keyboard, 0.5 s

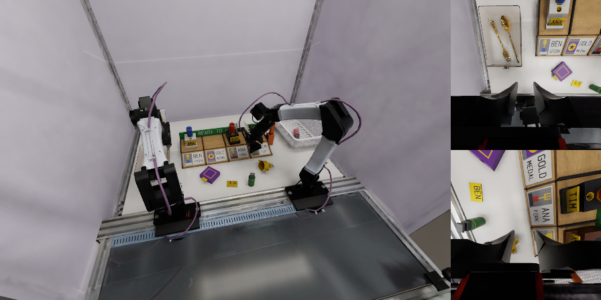R 129 648 725, -57 82 1, -4 -4 100, 50. L -272 529 599, -11 81 57, 98 0 20, 38. Camera 756, 0 68 74, 100 0 0

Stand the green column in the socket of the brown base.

R> d13 f22 s92 q21 l4
